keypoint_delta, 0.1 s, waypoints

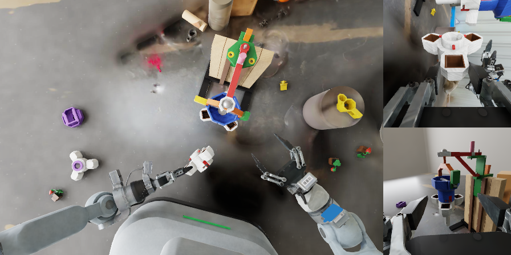R 169 626 -7, -66 0 75, 75 -2 66, 83. L -48 745 -85, 90 20 39, 18 -98 9, 40. Camera 967, -5 100 7, 100 5 0

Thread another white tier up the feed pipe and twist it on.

R473524525496503493501502502 L489537520499539482510461498
